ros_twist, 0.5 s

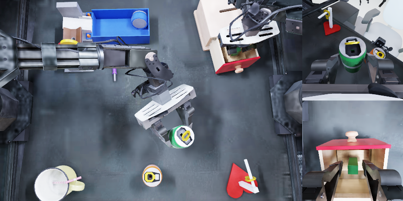R 159 -259 78, -3 -3 -100, -15 99 -2, 37. L -94 -65 149, -73 -31 -61, -54 82 21, 53. Camera -108 3 744, 18 0 -98, -2 -100 0

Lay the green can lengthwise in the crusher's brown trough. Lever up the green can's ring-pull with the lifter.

right_twist: {linear: {x: 0.000, y: 0.000, z: 0.000}, angular: {x: 0.00, y: 0.00, z: 0.00}}
right_gripper: {position: 0.038}
left_twist: {linear: {x: 0.100, y: 0.069, z: 0.013}, angular: {x: 0.11, y: -0.25, z: 0.37}}
left_gripper: {position: 0.012}
